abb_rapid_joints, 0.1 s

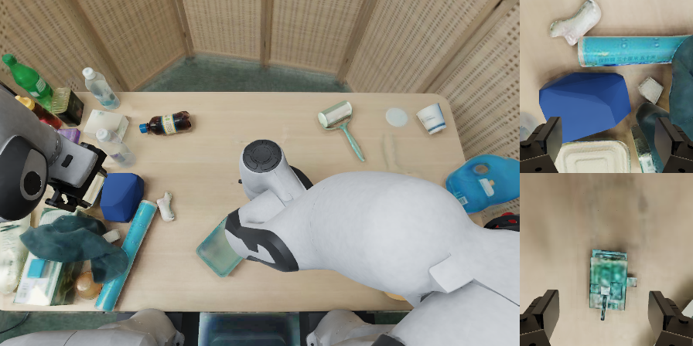R joints 9 1 22 -157 -4 158 86, 342 -43 74, 2 -2 -100, -99 11 -2, 61. L joints 2 -36 12 -159 9 122 70, 325 333 245, -1 1 -100, -95 30 1, 63. Camera 114 -36 884, 36 0 -93, 1 -100 0
T_ROB_R: MoveAbsJ [9.1,1.0,21.6,-157.0,-4.3,158.4,86.1], vmax, fine, tool0;
T_ROB_R: g_MoveTo 61.0;
T_ROB_L: MoveAbsJ [2.0,-36.4,12.1,-158.6,8.9,122.1,69.9], vmax, fine, tool0;
T_ROB_L: g_MoveTo 63.5;

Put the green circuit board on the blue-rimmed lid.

T_ROB_R: MoveAbsJ [9.2,8.8,19.3,-156.2,-11.5,164.2,91.7], vmax, fine, tool0;
T_ROB_L: g_MoveTo 63.4;
